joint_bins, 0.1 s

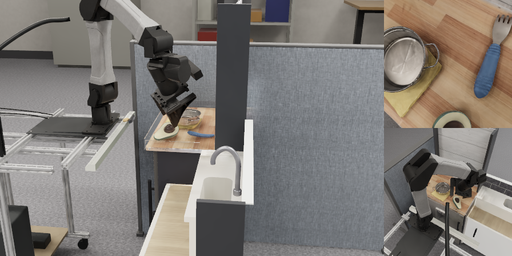R joints -31 90 58 -57 -32 -62, 239 -77 64, 28 44 -85, 56 -79 -22, 74. Camera 474 -1363 513, -12 93 -35, 99 13 0

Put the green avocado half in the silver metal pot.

128 129 126 131 128 128 254
